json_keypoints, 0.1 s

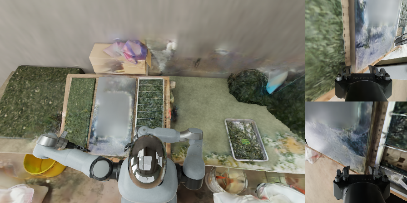R 221 187 63, -23 45 -86, 18 -85 -49, 59. L 210 517 53, -4 -72 -69, -21 -67 72, 53. Camera -128 -16 1388, 54 2 -84, 5 -100 1
{"right": {"points": [247.9, 132.3, 166.7, 213.8, 220.4, 82.8, 227.8, 152.9, 43.6]}, "left": {"points": [215.4, 603.6, 135.3, 202.4, 492.2, 79.0, 218.0, 541.0, 26.7]}}

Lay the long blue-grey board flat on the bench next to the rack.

{"right": {"points": [247.5, 132.8, 163.0, 212.6, 222.0, 80.1, 226.5, 153.4, 39.8]}, "left": {"points": [217.9, 601.7, 134.4, 204.6, 490.3, 78.1, 220.5, 539.6, 25.3]}}
